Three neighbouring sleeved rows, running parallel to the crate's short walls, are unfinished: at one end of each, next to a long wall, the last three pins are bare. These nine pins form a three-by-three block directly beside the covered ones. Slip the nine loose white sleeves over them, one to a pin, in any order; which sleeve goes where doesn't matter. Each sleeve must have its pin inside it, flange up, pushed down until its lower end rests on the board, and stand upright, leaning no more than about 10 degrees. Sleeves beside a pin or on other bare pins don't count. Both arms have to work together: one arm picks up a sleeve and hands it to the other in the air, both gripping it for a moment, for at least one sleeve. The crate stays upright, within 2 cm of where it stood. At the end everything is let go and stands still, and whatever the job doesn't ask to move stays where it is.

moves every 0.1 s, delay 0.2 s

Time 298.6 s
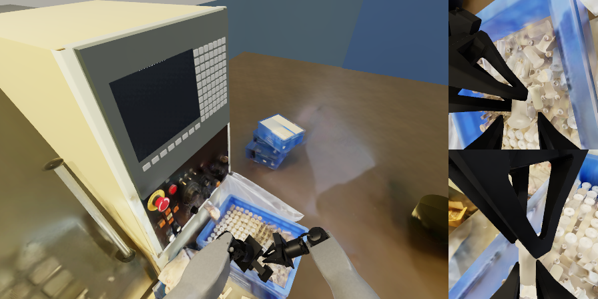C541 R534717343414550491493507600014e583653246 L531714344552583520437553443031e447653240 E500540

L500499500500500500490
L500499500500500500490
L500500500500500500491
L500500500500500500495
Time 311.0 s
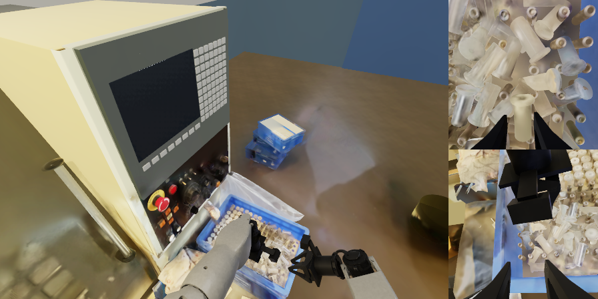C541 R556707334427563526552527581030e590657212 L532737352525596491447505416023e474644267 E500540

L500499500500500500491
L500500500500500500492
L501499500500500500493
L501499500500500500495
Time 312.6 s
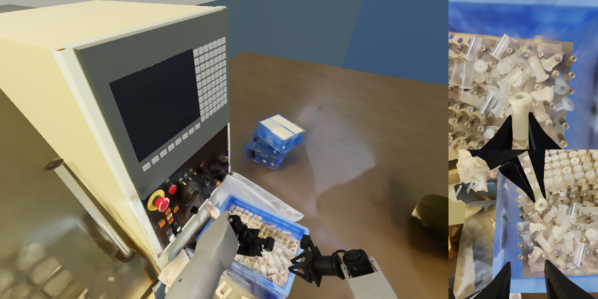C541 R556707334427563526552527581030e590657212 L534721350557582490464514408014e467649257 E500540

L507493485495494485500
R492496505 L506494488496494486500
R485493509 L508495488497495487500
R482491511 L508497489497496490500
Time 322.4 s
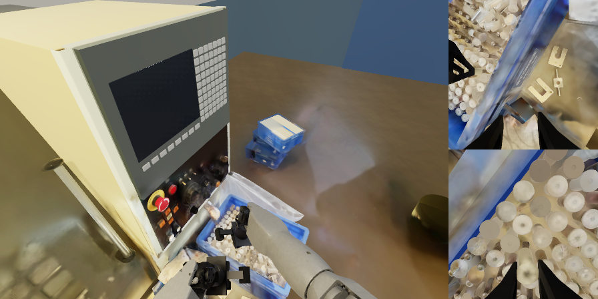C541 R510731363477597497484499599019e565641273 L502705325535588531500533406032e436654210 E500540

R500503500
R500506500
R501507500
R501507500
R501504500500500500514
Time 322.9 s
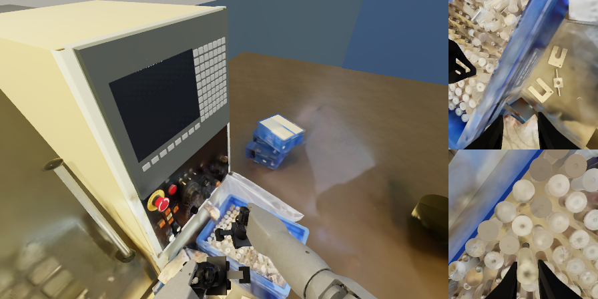C541 R510732363478597497483500599019e564640273 L502705325535588531500533406032e436654210 E500540

R501502500500500500506
hold
hold
hold
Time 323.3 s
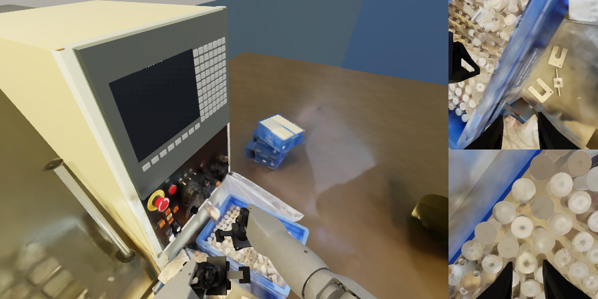C541 R510734363478597497483500599026e563640274 L502705325535588531500533406032e436654210 E500540

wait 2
R509487502
R517475504
R523472499501506505507
R527480491501512509507
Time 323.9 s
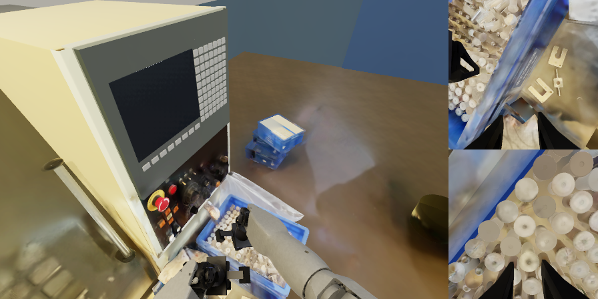C541 R511731363477597496482500598025e565641272 L502705325535588531500533406032e436654210 E500540

R527487481501513511505
R525495472500512511500e536520457
R522492472500512512500e532518457
R522486478501512511500
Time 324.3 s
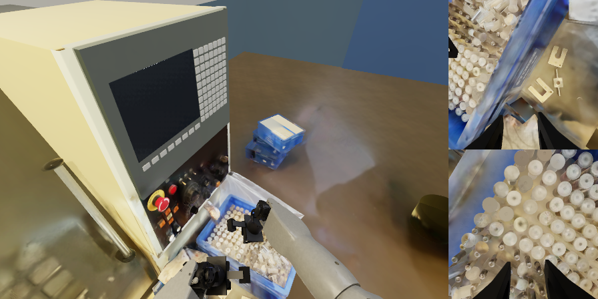C541 R520720361462593504500496600031e579647261 L502705325535588531500533406032e436654210 E500540

R522484481501513511500
R520485478501513512500
R519484478501513512500
R518488473500512512500
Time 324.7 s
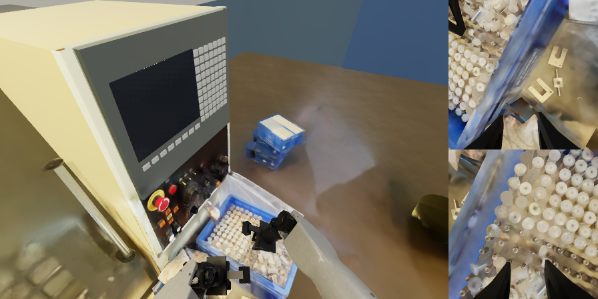C541 R527714356450586512516495599031e587652247 L502705325535588531500533406032e436654210 E500540

R518488474500512512500
R518486476501512512500
R510492483500507507500
R502498490
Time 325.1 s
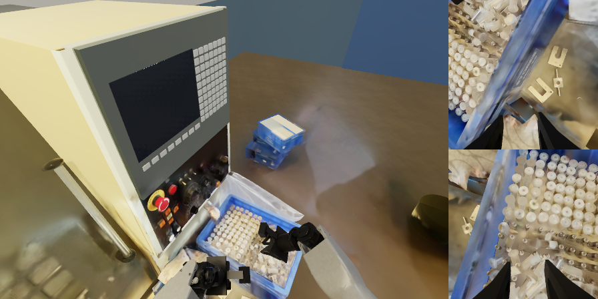C541 R535708349439576524534498594031e590656232 L502705325535588531500533406032e436654210 E500540

R495499496
R499497501
R500498501
hold
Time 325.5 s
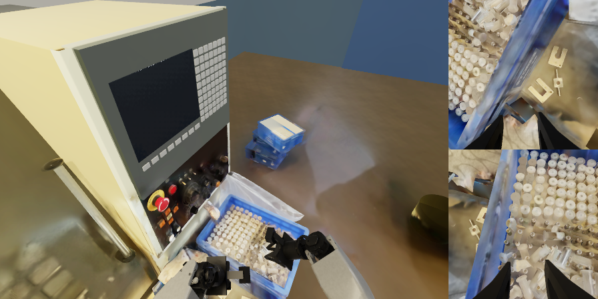C541 R537708345437574525538500593031e591657225 L502705325535588531500533406032e436654210 E500540

hold
hold
hold
hold
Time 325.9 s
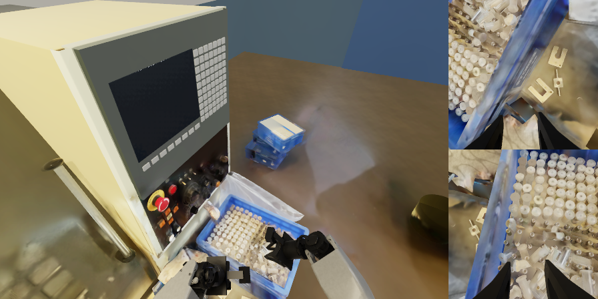C541 R537708345437574525538500593031e591657225 L502705325535588531500533406032e436654210 E500540

hold
hold
hold
hold
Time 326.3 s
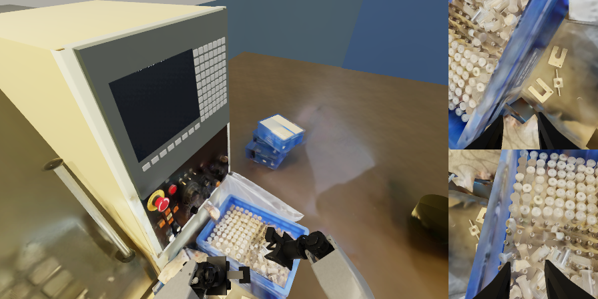C541 R537708345437574525538500593031e591657225 L502705325535588531500533406032e436654210 E500540

hold
hold
hold
hold
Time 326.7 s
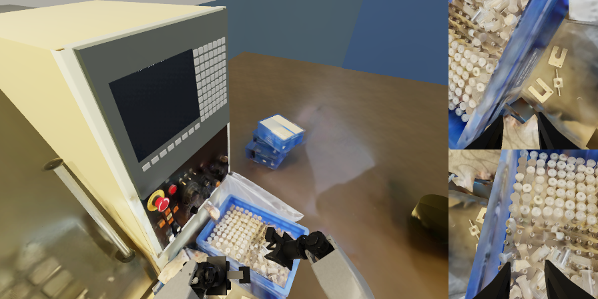C541 R537708345437574525538500593031e591657225 L502705325535588531500533406032e436654210 E500540

done
